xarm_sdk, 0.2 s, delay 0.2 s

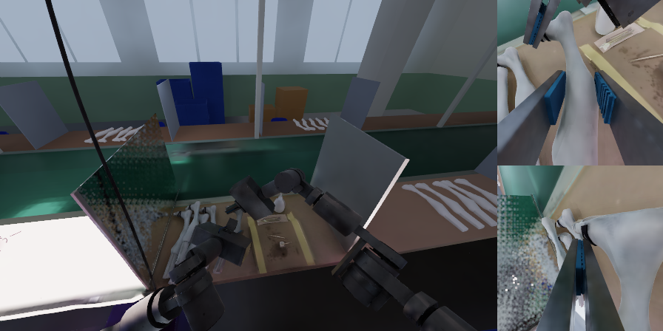R 491 74 76, 18 70 -69, -26 -65 -72, 0. L 400 43 73, 70 -21 -69, -36 -93 -8, 30. Base. Camera 54 -1 585, 82 1 -57, 1 -100 1
right.set_servo_cartesian([491.3, 73.6, 76.2, -134.0, 3.7, -17.8])
right.set_gripper_position(0)
left.set_servo_cartesian([399.9, 42.9, 73.1, -173.1, -46.2, -26.2])
left.set_gripper_position(346)
base.move(0.0, 0.0, 0.0)

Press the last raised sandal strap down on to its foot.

right.set_servo_cartesian([482.5, 79.0, 79.8, -134.0, 3.3, -17.8])
left.set_servo_cartesian([399.6, 43.6, 72.9, -173.3, -46.1, -25.8])
left.set_gripper_position(0)
base.move(-0.1, 0.1, 0.0)
